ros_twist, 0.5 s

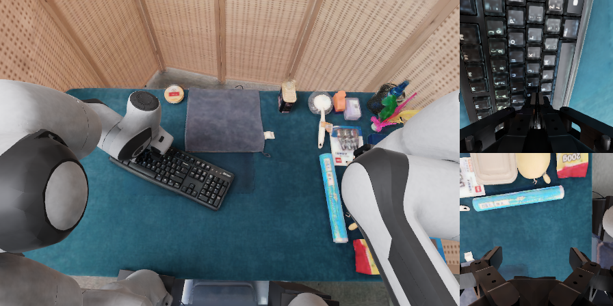R 325 -257 309, -3 2 -100, -100 1 3, 85. L 428 355 41, -13 30 -95, -95 23 20, 1. Camera 147 7 872, 37 5 -93, 13 -99 0

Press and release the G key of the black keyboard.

right_twist: {linear: {x: 0.000, y: 0.000, z: 0.000}, angular: {x: 0.00, y: 0.00, z: 0.00}}
right_gripper: {position: 0.085}
left_twist: {linear: {x: 0.000, y: 0.001, z: 0.047}, angular: {x: 0.00, y: 0.00, z: 0.00}}
left_gripper: {position: 0.000}
